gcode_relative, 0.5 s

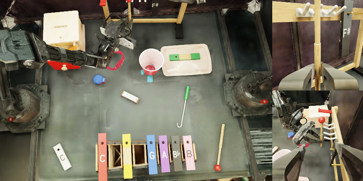R 301 -134 300, 0 94 -35, 100 0 1, 60. L 317 8 132, 83 -55 0, -55 -83 -1, 10. Camera -201 6 854, 28 0 -96, -6 -100 -1

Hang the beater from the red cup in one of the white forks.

T1 G91 G1 X0.0 Y0.0 Z0.0 A0.0 B0.0 C0.0 S59.9
T2 G91 G1 X18.2 Y-1.5 Z-8.3 A0.0 B0.0 C0.0 S0.0
